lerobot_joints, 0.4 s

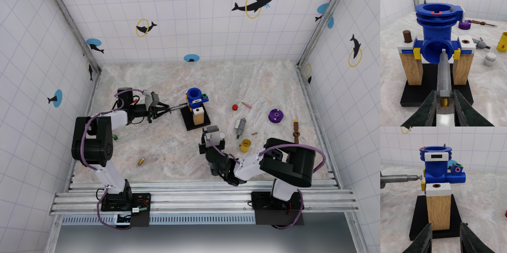R joints 69 97 26 60 56 9, 261 -32 138, 98 19 -10, 19 -98 1, 26. L joints -2 103 52 8 69 38, 376 140 138, 25 -94 -25, -96 -26 3, 16. Camera -174 2 945, 49 4 -87, 0 -100 -4
{"right_j1.pos": 69.3, "right_j2.pos": 96.6, "right_j3.pos": 25.6, "right_j4.pos": 59.6, "right_j5.pos": 56.3, "right_j6.pos": 8.8, "right_grip.pos": 28, "left_j1.pos": -2.1, "left_j2.pos": 102.9, "left_j3.pos": 52.3, "left_j4.pos": 7.8, "left_j5.pos": 68.8, "left_j6.pos": 38.3, "left_grip.pos": 17}

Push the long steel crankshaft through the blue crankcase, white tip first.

{"right_j1.pos": 69.3, "right_j2.pos": 96.6, "right_j3.pos": 25.7, "right_j4.pos": 59.6, "right_j5.pos": 56.3, "right_j6.pos": 8.8, "right_grip.pos": 27, "left_j1.pos": -1.8, "left_j2.pos": 104.5, "left_j3.pos": 52.2, "left_j4.pos": 10.5, "left_j5.pos": 67.3, "left_j6.pos": 38.0, "left_grip.pos": 0}
